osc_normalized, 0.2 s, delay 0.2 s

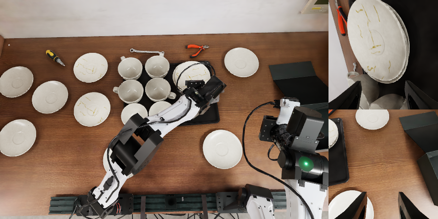R 242 -305 241, 65 -15 -75, -18 -98 4, 35. L 430 -81 88, 66 6 -74, -75 1 -67, 52. Camera 31 24 920, 35 1 -94, -2 -100 -1

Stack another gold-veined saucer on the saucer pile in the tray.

[0.000, 0.000, 0.000, 0.000, 0.000, 0.000, 0.25, -0.145, 0.310, 0.013, 0.003, -0.007, -0.004, -0.09]
